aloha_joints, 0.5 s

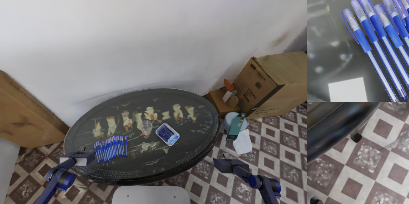R joints -95 77 100 -102 21 46 -10, 427 -437 74, 50 -2 -86, 0 -100 2, 81. L joints 74 90 -77 -83 9 45 -17, 445 408 92, 53 -3 -85, -1 -100 3, 82. Base. Head 0 53. Camera 222 0 964, 59 0 -81, 2 -100 1
[1.286, 1.572, -1.346, -1.448, 0.161, 0.787, -0.297, 1.00, -1.667, 1.342, 1.750, -1.778, 0.361, 0.798, -0.168, 0.99, 0.000, 0.000, 0.000, 0.000, 0.924]

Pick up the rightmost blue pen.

[1.286, 1.572, -1.346, -1.448, 0.161, 0.787, -0.297, 1.00, -1.667, 1.342, 1.750, -1.778, 0.361, 0.798, -0.168, 0.99, 0.025, 0.005, -0.010, 0.000, 0.924]
